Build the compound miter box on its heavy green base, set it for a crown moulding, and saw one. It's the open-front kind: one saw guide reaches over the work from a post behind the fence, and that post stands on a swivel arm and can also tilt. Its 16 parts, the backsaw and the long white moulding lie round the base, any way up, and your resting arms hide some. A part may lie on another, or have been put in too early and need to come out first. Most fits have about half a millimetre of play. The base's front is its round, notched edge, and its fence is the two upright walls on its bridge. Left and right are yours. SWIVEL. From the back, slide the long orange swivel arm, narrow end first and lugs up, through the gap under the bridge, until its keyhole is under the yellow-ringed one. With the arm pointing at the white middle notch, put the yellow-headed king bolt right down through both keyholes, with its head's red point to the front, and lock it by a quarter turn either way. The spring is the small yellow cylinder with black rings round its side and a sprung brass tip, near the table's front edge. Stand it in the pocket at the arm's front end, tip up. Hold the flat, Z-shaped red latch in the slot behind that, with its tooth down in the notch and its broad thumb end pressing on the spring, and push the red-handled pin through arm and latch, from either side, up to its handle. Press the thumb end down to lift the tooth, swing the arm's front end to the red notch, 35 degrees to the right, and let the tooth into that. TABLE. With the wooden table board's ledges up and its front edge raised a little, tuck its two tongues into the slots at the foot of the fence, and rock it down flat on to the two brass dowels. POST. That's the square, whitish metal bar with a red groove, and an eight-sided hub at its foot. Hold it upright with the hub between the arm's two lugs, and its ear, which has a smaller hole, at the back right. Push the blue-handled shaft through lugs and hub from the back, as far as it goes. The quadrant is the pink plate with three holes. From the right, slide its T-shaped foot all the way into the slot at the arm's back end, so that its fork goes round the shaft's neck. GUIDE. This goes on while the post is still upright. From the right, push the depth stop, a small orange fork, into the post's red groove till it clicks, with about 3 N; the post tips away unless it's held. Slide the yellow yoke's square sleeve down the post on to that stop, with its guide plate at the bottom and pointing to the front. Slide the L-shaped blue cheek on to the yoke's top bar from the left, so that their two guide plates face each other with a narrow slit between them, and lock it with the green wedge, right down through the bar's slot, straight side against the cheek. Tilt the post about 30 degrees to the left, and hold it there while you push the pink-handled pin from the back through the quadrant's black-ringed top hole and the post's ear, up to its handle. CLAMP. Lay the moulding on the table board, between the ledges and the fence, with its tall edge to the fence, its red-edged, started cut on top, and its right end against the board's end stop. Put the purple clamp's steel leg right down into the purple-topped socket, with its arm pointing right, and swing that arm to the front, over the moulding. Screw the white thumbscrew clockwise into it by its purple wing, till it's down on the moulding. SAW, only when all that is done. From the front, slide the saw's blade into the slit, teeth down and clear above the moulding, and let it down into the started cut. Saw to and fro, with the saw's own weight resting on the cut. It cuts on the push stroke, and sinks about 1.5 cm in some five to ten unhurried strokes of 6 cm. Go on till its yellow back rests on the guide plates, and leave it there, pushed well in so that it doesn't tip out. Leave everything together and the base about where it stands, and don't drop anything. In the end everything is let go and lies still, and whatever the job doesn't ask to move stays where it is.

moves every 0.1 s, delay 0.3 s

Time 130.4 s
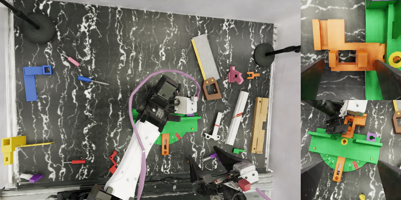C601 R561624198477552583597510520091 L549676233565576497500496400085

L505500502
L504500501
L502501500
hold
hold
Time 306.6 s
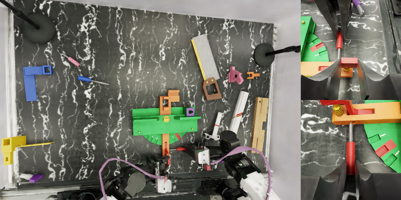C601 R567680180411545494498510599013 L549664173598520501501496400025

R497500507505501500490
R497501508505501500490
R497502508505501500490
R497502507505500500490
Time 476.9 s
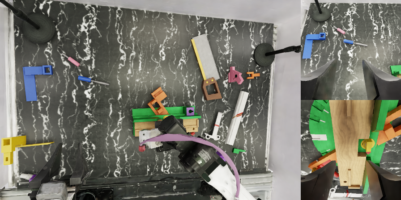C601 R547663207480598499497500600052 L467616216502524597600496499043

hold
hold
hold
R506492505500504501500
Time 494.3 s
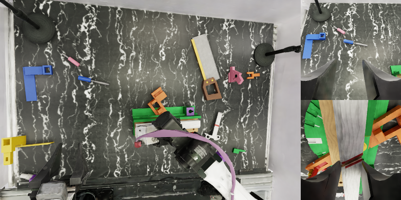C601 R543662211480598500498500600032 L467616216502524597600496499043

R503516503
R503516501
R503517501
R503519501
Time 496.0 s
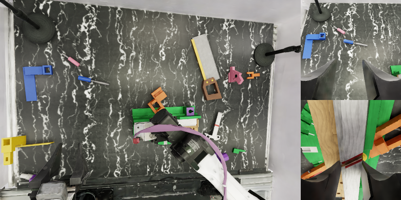C601 R543669211480598499498501600032 L467616216502524597600496499043

R503502501
R503502501
R502502500
R502502500
R502502500
R502502500
R502502500
R502502500
R502502500
R502502500
R502502500
R502502500
R503502500500500500490
R505502500
R506502500
R507502500499500501490
R509502500
R510502500
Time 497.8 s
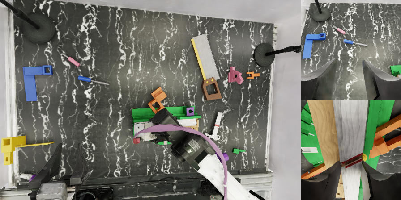C601 R543669211479598499497500600032 L467616216502524597600496499043

R510502500
R510502500
R510502500
R510502500
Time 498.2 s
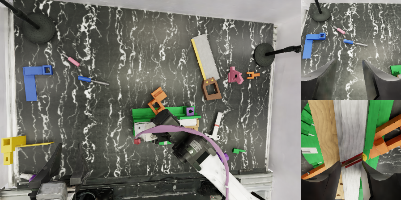C601 R543669211477597500497500600032 L467616216502524597600496499043

R510502500
R510502500
R510502500
R510502500
R510502500
R510502500
R510502500
R510502500
R510502500
R510502500
R510502500
R511502499
R512502499
R514502499498501498490
R514502499498501498490
R513502499498501498490
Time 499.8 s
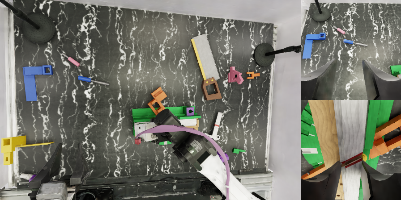C601 R543669211476597500497500600032 L467616216502524597600496499043

R513502499498501497490
R513502499498501497490
R513502499498501497490
R513502499498501497490
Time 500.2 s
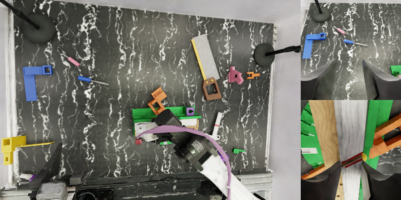C601 R543669211475597500497499600032 L467616216502524597600496499043

R513502499498501497490
R513502499498501497490
R513502499498501497490
R513502499498501496490
R513502499498501496490
R513502499498501496490
R513502499498501496490
R513502499498501496490
R512500500498501497490
R511498500498501497490
R508495500498501498490
R506493500
R503491499498501499490
R501488499498500500490
R500490500
R500492500
R500493501
R500494502
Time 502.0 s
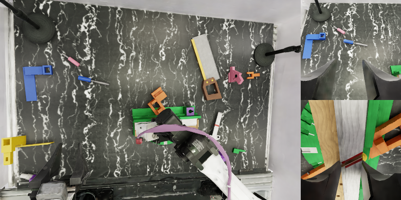C601 R543669211475597499498501600032 L467616216502524597600496499043

R500496502
R500498502
R500500502
R500502502
R500502502
R501502501
R501502501
R501502501
R501502501
R501502501
R501502501
R501502501
R501502501
R501502501
R501502501
R501502501
R501502501
R502502501
R503502501
R505502501
R506502501
R507502501
R509502501
R510502501
R511502501500500500490
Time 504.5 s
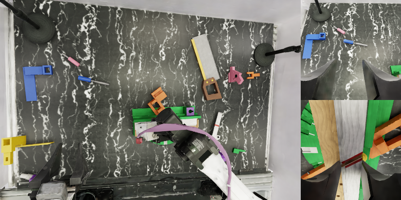C601 R543669211475597498498501600032 L467616216502524597600496499043

R511502501
R511502501
R511502501
R511502501
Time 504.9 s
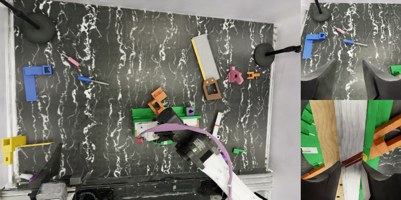C601 R543669211472596498497501600032 L467616216502524597600496499043

R511502501
R511502501
R511502501500500497490
R511502501500501497490
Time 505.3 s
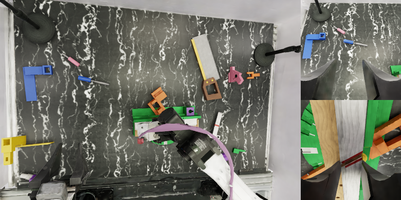C601 R544669211472596498497501600032 L467616216502524597600496499043

R511502501500500497490
R511502501500501497490
R511502501500501497490
R511502501500501497490
R511502501500500497490
R511502501500500497490
R511502501500501497490
R512502500499501497490
R513503500499501497490
R514503500499501497490
R515503500499502497490
R515503500499502497490
R515503500499501497490
R514503500499501496490
R514503501499501496490
R514503501499501496490
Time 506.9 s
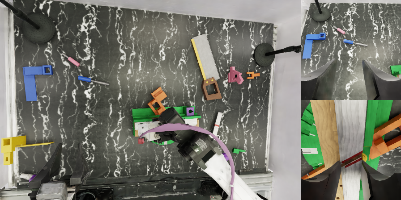C601 R544669211470595498498501600032 L467616216502524597600496499043

R514503501499501496490
R514503501499501496490
R514503501499501496490
R514503501499501496490
R514503501499501496490
R514503500499501496490
R514503500500501496490
R514502501500501496490
R511500500500501496490
R508498500500501497490
R506495500
R503493499500501498490
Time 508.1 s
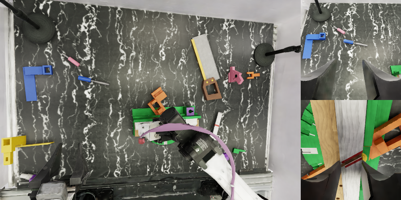C601 R544669211470595498498501600032 L467616216502524597600496499043

R501491499500500499490
R498488499
R498490499
R498491500
R498493501
R498494502
R498496502
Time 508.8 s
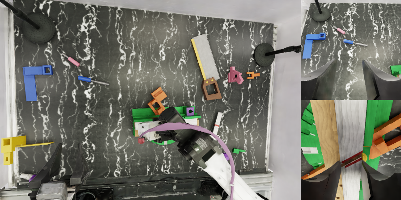C601 R544669211471596497498502600032 L467616216502524597600496499043

R498498502
R498500502
R498502502
R499502501
R499502501
R499502501
R499502501
R499502501
R499502501
R499502501
R499502501
R499502501
R499502501
R499502501
R499502501
R499502501
R500502501
R501502501
R502502501
R504502501
R505502501
R506502501
R507502501
R509502501
R510502501
R511502501
R511502501
R511502500
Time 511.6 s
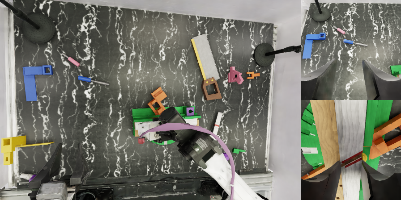C601 R544670211470595498498502600032 L467616216502524597600496499043

R511502501
R511502501
R511502501
R511502501
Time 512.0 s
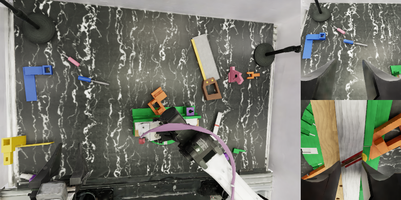C601 R544669211469595498498501600032 L467616216502524597600496499043

R511502501
R511502501
R511502501
R511502501
R511502501
R511502500
R511502500
R511502501
R511502501
R512503500
R513503500
R514503500499501498490
R515503499499501497490
R515503499499501497490
R515503499499501496490
R515503499499501496490
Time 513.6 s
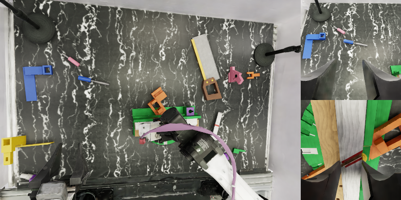C601 R544669211468595498498501600032 L467616216502524597600496499043

R515503500498501496490
R514503500499501496490
R514503500499501496490
R514503500499501496490
R514503500499501496490
R514503500499501496490
R514503500499501496490
R514503500499501496490
R513503500499501496490
R514503500499501496490
R511501500499501497490
R508499499
R505496499499501498490
R502494499
R500492499500500499490
R497489498
R496490498
R496492499500500501490
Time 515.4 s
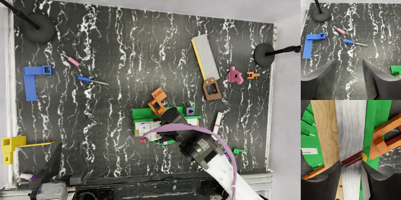C601 R544669211468595498498502600032 L467616216502524597600496499043

R496493500
R495494502
R496496501
R496498501
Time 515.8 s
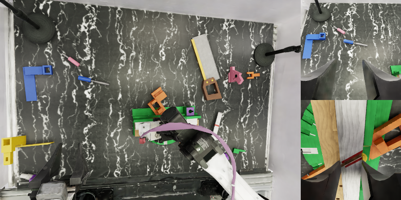C601 R544669211469595497498502600032 L467616216502524597600496499043

R496500501
R496503500
R496503500
R496502500
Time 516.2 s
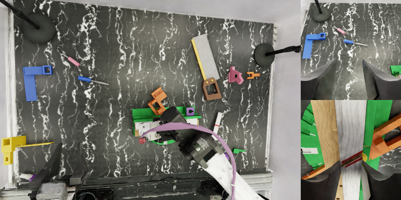C601 R544669211469595497498502600032 L467616216502524597600496499043

R497503501
R496503500
R496502500
R496502500
R496502501
R496502501
R496502500
R496502501
R496502501
R496502501
R496502500
R498502501
R499503501
R501503501
R502503500
R504503500
R505503500
R506503501
R508502501
R509503501
R511503501
R511503501
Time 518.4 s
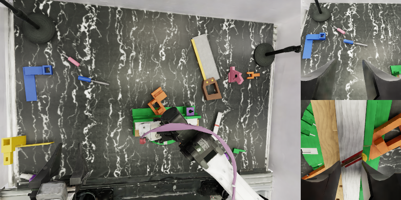C601 R544670211468595498498502600032 L467616216502524597600496499043

R510503500
R511503500
R510503501
R511503501
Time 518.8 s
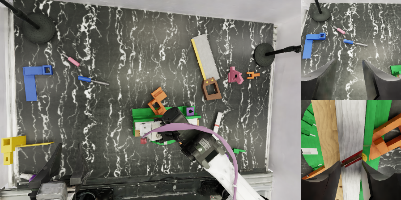C601 R544670211466594498498502600032 L467616216502524597600496499043

R511503500
R511503500
R511503500
R511503500
R511503501
R511503501
R511503500
R510503501
R511503500
R511503501
R512503500
R513503500499501497490
R514503499499501497490
R515503499499501497490
R515504499499501497490
R514504499499501497490
R514504499499501497490
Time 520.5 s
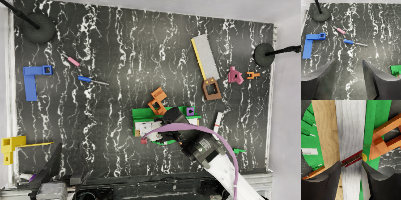C601 R544670211466594498498501600032 L467616216502524597600496499043

R515503499499501496490
R514504499499501496490
R515504499498501496490
R515504499498501496490
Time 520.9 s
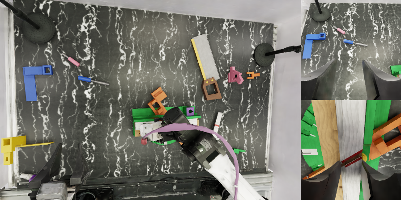C601 R544669211465594498498501600032 L467616216502524597600496499043

R514503499498501496490
R514503500499501496490
R514503500499501496490
R513503500499501496490
R513503500499501496490
R513503500499501496490
R513503500499501496490
R513503500499501496490
R513503500499501496490
R513503500499501496490
R513503500499501496490
R507502500500501498490
R501501500500500500490
R500500500
R505501499499500498490
R509501499
R511502499499501497490
R509501499
R508501498
R507500499499500498490
R506500499
R504500499
R503499499
R502499499500500499490
R501498499
R501498499
R501498499
R501498499
R501498499
R501498499
R501498499
R501498499
R501498499
R501498499
R501498499
R501498499
R501498499
R501498499
R501498499
R501498499
R501498499
R501498499
R501497499
R501496498
R501496499
R501496499
R501496499
R501496499
R501496499
R501496499
R501496499
R501496499
R501496499
R501496499
R500496500
R500496500
R500496500
R500496500
R500496500
R500495500
R500494500
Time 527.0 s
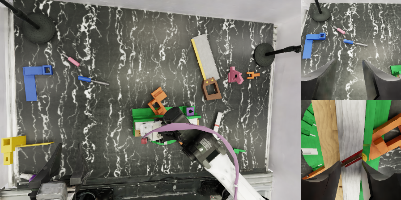C601 R544669211465594498498502600032 L467616216502524597600496499043

R500494500
R499495500
R498495500
R498495500
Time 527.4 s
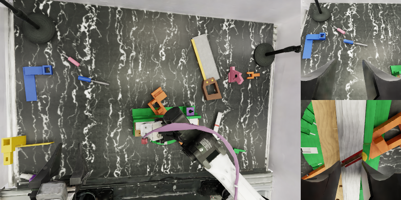C601 R545669211467594498498502600032 L467616216502524597600496499043

R498495500
R497496500
R497496500
R497496500
R498496500
R498496500
R498496500
R497496500
R498497500
R498496500
R498496500
R498497500
R498497500
R498497500
R499497500
R500497500
R500497500
R499498499
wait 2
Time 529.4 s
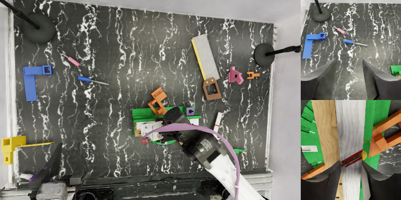C601 R545669211467595498498501600032 L467616216502524597600496499043

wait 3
R499502500499500502490
R499502500
R499503500
R499503499
R500503499
R501503499
R503504500
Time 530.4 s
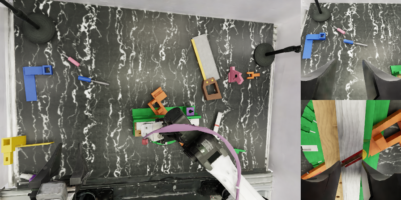C601 R545668211467594498498501600032 L467616216502524597600496499043

R503504500
R504505500
R504505500
R504506500
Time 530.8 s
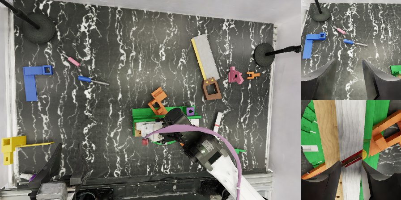C601 R545668211466594499498501600032 L467616216502524597600496499043

R503506500
R503507500
R503507500
R503506500
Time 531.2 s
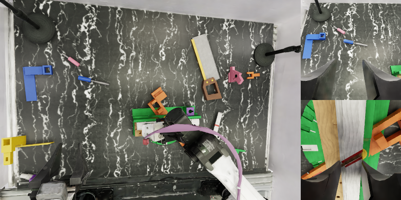C601 R545668211466594499498501600032 L467616216502524597600496499043

R503505500
R503505500
R503505500
R503503500
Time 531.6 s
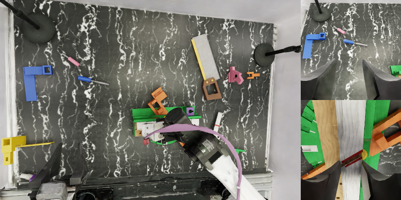C601 R545669211466594499498501600032 L467616216502524597600496499043

R503502500
R503502500
R503503500
R503503500
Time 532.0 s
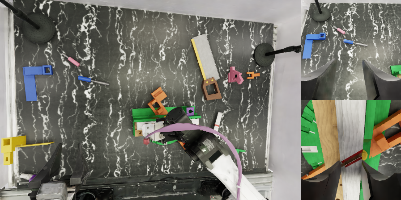C601 R545669211465593498498501600032 L467616216502524597600496499043

R503503501
R503503501
R503503501
R503503501
R502502501
R503502501
R503502502
R503502502
R503503503
R502503503
R502503503
R501503503
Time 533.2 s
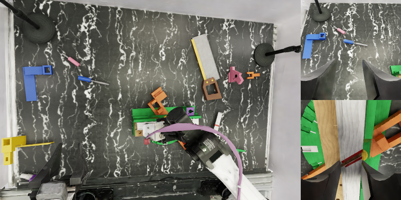C601 R545669211464593498498502600032 L467616216502524597600496499043

R501504503
R501504503
R501504503
R501504503
R501504503
R501504503
R501504503
R501503503
R501502502
R501502502
R501502502
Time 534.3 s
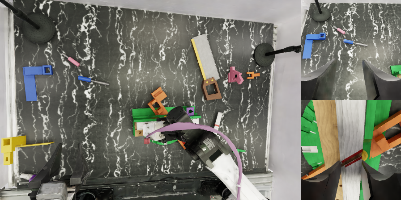C601 R545669211464593497498502600032 L467616216502524597600496499043

R501502502
R501502501
R501502502
R501502502
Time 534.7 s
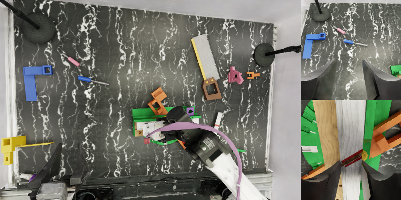C601 R545669211464593497498502600032 L467616216502524597600496499043

R501502501
R501502501
R501502502
R501501501
R500500500500500500490
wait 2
R500500500500500500526
R500500500500500500526
R500500500500500500524
R497500492
R494500489
R494500489
